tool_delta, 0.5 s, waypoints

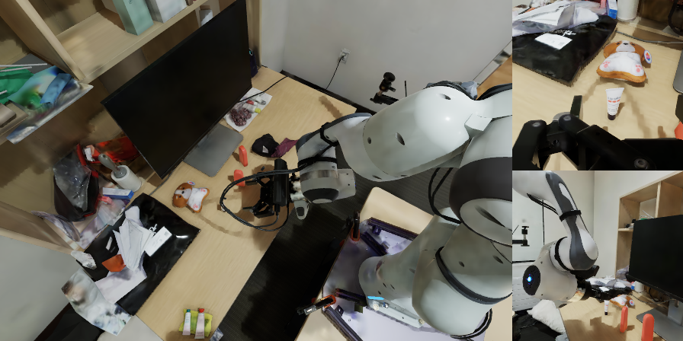R -38 765 313, -89 44 6, 7 0 100, 88. Camera 921, 0 88 47, 100 0 0

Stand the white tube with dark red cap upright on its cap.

done
